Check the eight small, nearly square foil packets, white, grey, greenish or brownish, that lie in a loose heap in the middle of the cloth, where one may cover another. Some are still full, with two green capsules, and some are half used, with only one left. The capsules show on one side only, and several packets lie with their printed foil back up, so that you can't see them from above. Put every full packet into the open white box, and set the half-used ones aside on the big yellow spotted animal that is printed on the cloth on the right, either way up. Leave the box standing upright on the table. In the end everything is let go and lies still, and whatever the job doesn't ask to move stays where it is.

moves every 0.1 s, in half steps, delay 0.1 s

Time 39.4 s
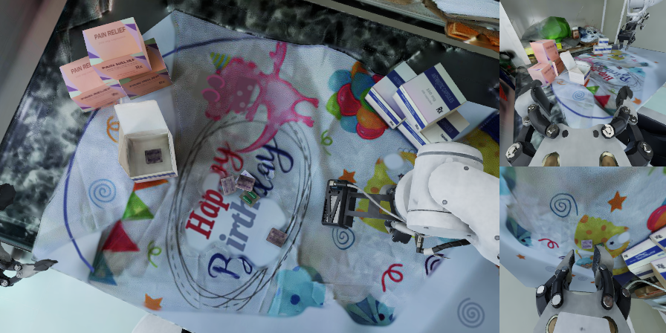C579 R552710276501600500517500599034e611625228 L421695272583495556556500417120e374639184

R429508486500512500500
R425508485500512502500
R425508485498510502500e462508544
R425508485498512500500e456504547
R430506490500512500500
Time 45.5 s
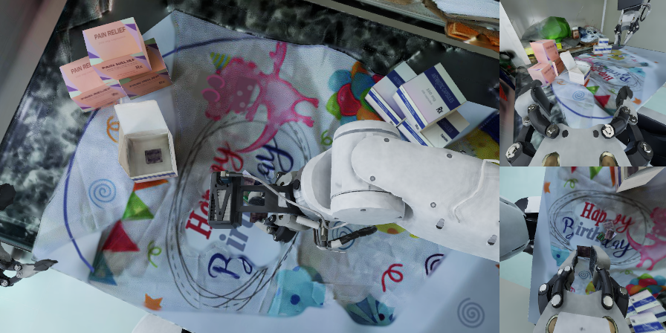C579 R502693274456590491503511599022e599621244 L421695272583495556556500417120e374639184

R569530518506488483490e514506486
R542518512504494489490e510510488
R542518510505494491490
R556524512506488487490
R571532516506488483490
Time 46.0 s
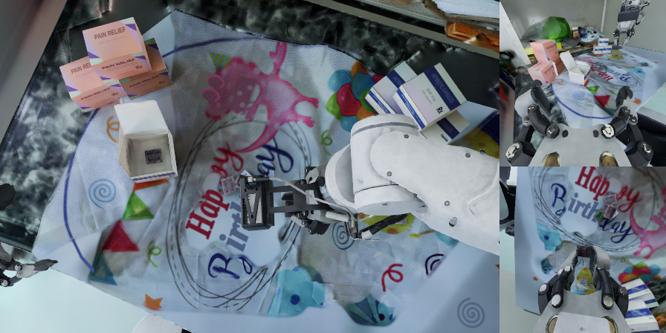C579 R515699277468594492494507600022e602621242 L421695272583495556556500417120e374639184

R542518510504494489490
R544518510504494489490
R556524512506488487490
R571530516506486483490
R542516510504492489490
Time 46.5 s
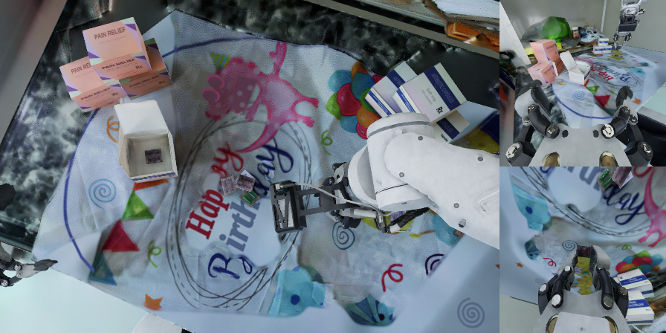C579 R527705279479597493487504599022e604621240 L421695272583495556556500417120e374639184

R542516510504494489490e508506489
R556524512506490487490
R571532514506488485490
R543520506503492491490
R541522506502494490490
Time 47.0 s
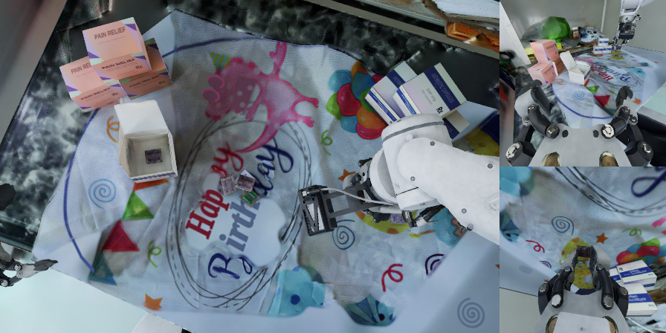C579 R541711283491600497477501597022e606622237 L421695272583495556556500417120e374639184

R554528510504490487490
R558530510504490487490
R543536506503494491490e502494500
R533544503e497496505
R525536504
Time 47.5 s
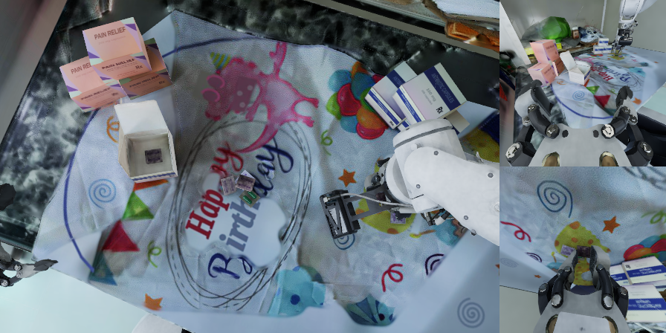C579 R552719284499600500470500595022e607622236 L421695272583495556556500417120e374639184

R515524504
R504512499500500498514
R502504498500500498508
R500500500500498500506
R500500500
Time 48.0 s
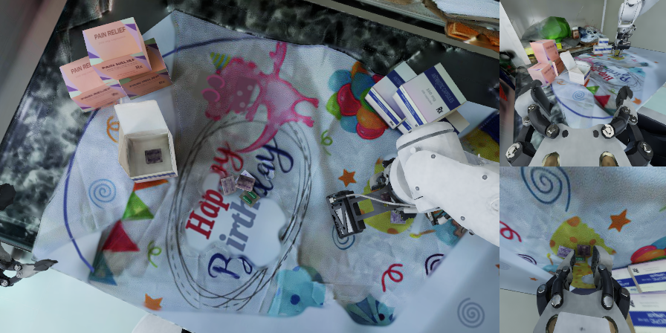C579 R555723285501600500470500595030e606623236 L421695272583495556556500417120e374639184

hold
hold
R496476499
R491452497
R482436499e507458505
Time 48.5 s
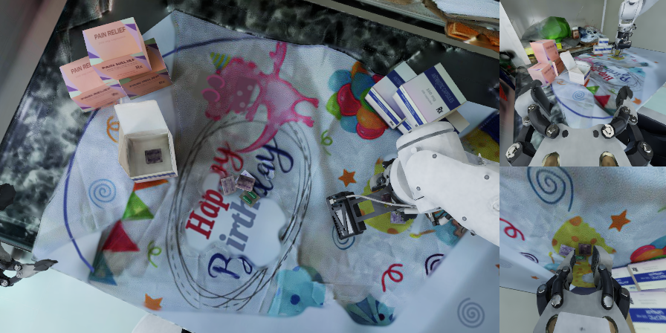C579 R554720284501600499470501595030e606621236 L421695272583495556556500417120e374639184

R476432500e503454510
R486456502
R493484505
hold
hold
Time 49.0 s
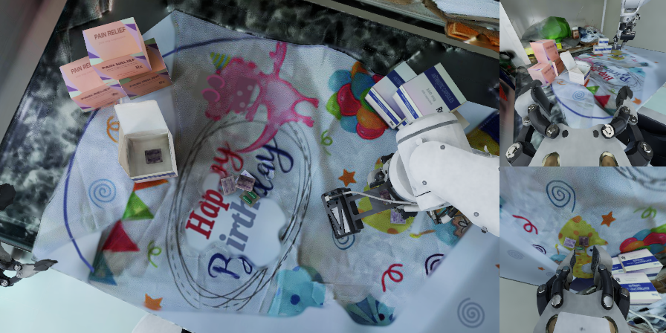C579 R551710284501600500469500595030e607615238 L421695272583495556556500417120e374639184

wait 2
R470502502500486500509
R440504505500472500509
R452504503500480502506
R454504503500480500500
R442506505500472500500e458490543
R444504502500476502500e459482540
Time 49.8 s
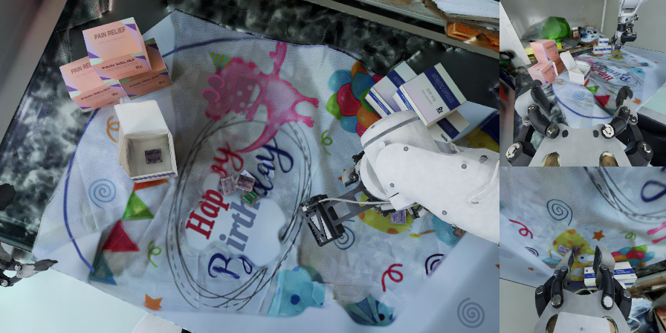C579 R539711285500600500452500588038e601616244 L421695272583495556556500417120e374639184

R453502507502474498500
R441504509502470498500
R444504504500476500500
R446504502498476500500e450482534
R436506505500470500500e439478539
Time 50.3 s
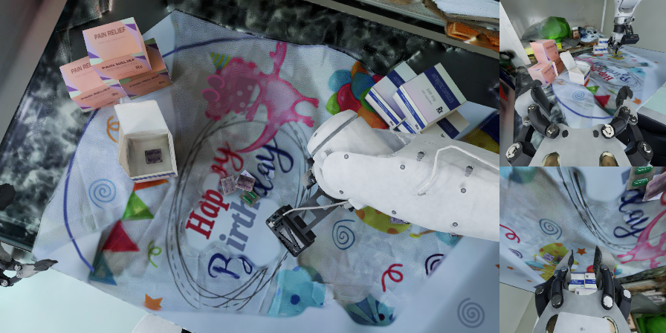C579 R525712285500600500434500575038e590615253 L421695272583495556556500417120e374639184

R451502509502474500500
R450504505500476500500
R438506505500470498500e437490527
R443504500500476500500e439480525
R454502507502478498500
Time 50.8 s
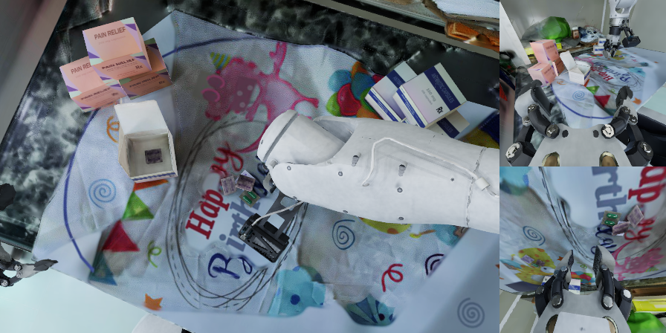C579 R510713285500600500418500557038e576612260 L421695272583495556556500417120e374639184

R455502509502476498500
R450504503500478500500
R470504502500486500500
R479502505502488500500e459470508
R478500503500488500500e453464509
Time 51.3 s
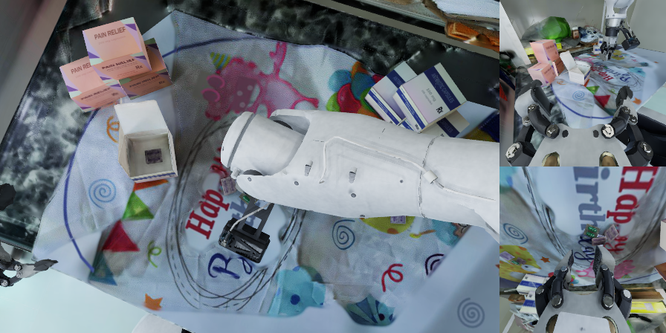C579 R500714286500600500409500542038e565610263 L421695272583495556556500417120e374639184

R483498507502488498500
R485500508502490498500
R484502502500492500500e464476503
R486502500500494500500e460470502
R491500505502492498500
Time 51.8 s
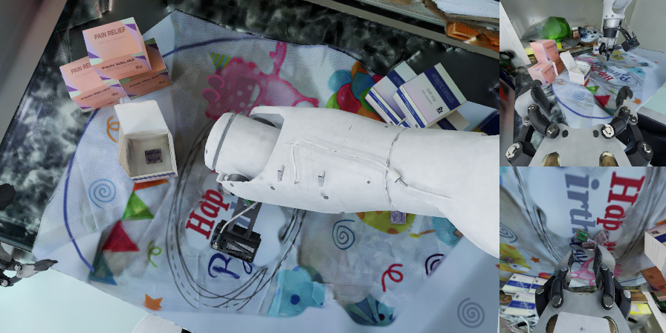C579 R495714286499600500406500534038e556604264 L421695272583495556556500417120e374639184

R489500506502492498500
R490500503e467478499
Re475478498
R505498503
hold
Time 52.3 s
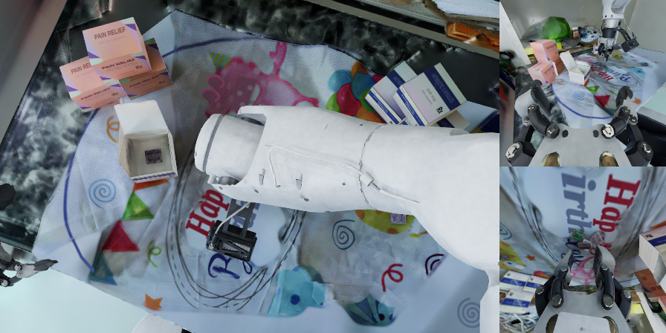C579 R493714286501600501405500531038e549600264 L421695272583495556556500417120e374639184

hold
hold
R503512506500502500500
R504526516500506500500
R504532512
R501532506e471508498
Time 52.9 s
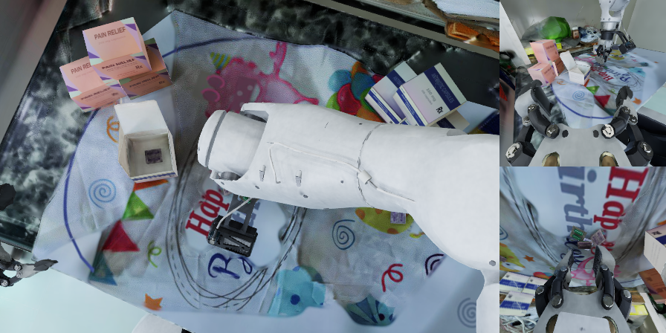C579 R494717289501600501406500533038e548602264 L421695272583495556556500417120e374639184

R500524500e471498498
R505512503
R503504504500500500462
R498502500498500500462
R500502498500500500475
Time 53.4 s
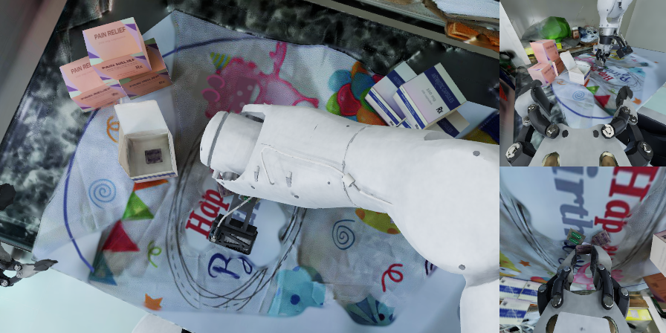C579 R494721289500600500406500533026e545603264 L421695272583495556556500417120e374639184

R500502500500500500475
R499500496498500500475
R500486498
R500472498500502500490
R493458495495512509490
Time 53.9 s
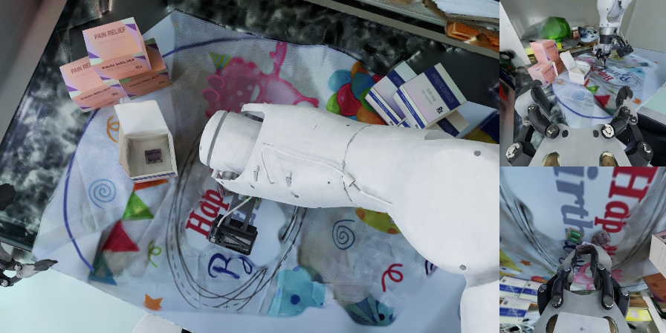C579 R494720289501600500406501533026e545601264 L421695272583495556556500417120e374639184

R488452488490522514490e522458499
R486452488487528518490e524460496
R486456488487528518490
R488458486487530518490
R483458482487532520490
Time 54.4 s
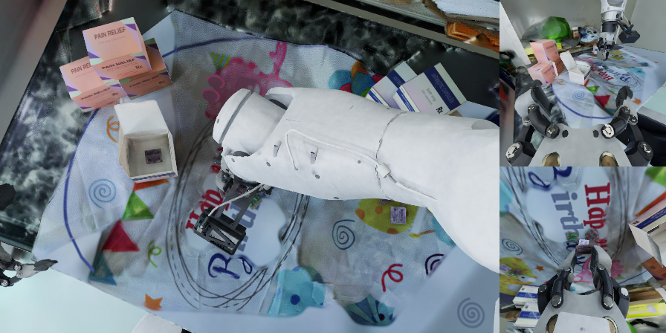C579 R491708286486599491416493553026e552594263 L421695272583495556556500417120e374639184

R483456482485532520490
R484456484485530520490
R482458485485530520490
R483458482485530520490
R483458482485532520490
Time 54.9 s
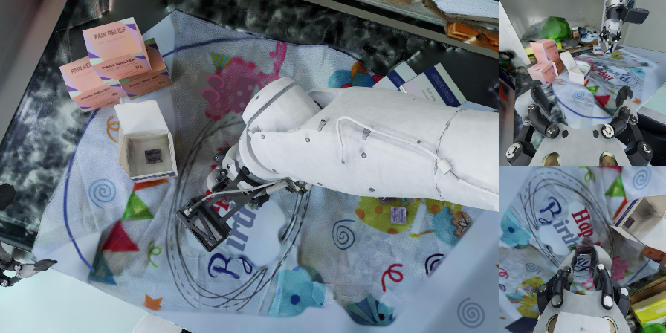C579 R486698282465592485436488576026e563591262 L421695272583495556556500417120e374639184

R484456484485532520490
R485456482485530520490
R485456482487530520490
R488466486488524516490
R490474489490518512490
